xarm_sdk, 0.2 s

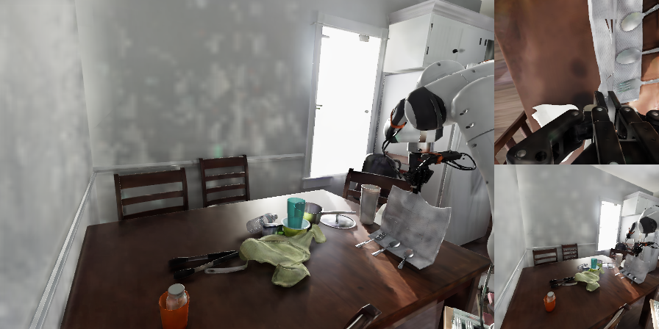R 660 224 264, 10 -8 -99, -75 65 -13, 9. Camera -576 183 574, 78 59 -21, 61 -79 3
arm.set_servo_cartesian([659.6, 223.5, 264.4, -172.6, 0.5, -130.6])
arm.set_gripper_position(84)

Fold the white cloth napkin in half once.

arm.set_servo_cartesian([678.4, 191.2, 265.4, -173.3, -0.4, -130.6])
arm.set_gripper_position(0)
